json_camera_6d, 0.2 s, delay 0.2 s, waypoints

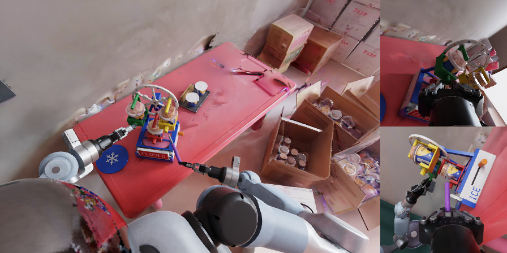R -39 155 855, -96 -26 6, 1 17 98, 15. L -226 0 799, 51 -41 76, 70 -31 -64, 16. Camera 883, 0 -55 -83
{"right": {"position": [-0.039, 0.155, 0.855], "rotation": [0.265, -0.950, 0.164, 0.012, 0.173, 0.985], "gripper": 0.015}, "left": {"position": [-0.226, 0.000, 0.799], "rotation": [-0.496, -0.858, -0.129, 0.703, -0.310, -0.640], "gripper": 0.016}}

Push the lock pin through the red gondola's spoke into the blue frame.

{"right": {"position": [-0.114, 0.154, 0.773], "rotation": [0.414, -0.779, 0.470, -0.338, 0.348, 0.874], "gripper": 0.000}, "left": {"position": [-0.226, -0.001, 0.799], "rotation": [-0.495, -0.860, -0.128, 0.701, -0.307, -0.644], "gripper": 0.000}}
